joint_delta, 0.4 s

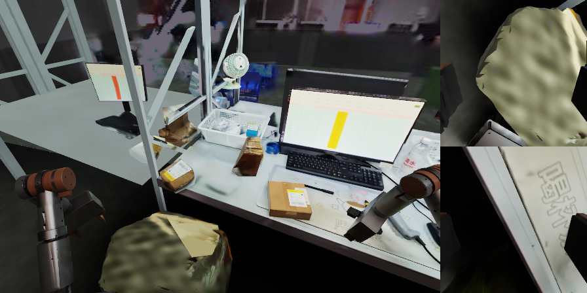R joints -78 53 103 -119 40 116 -20, 578 -448 100, 28 1 -96, 62 -77 17, 72. L joints -115 -107 75 -120 23 120 -26, 587 443 108, 31 -1 -95, 61 -76 21, 72. Torso joints 503. Base. Camera 146 1 721, 83 0 -55, 0 -100 -1

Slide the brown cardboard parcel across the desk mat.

B520497518
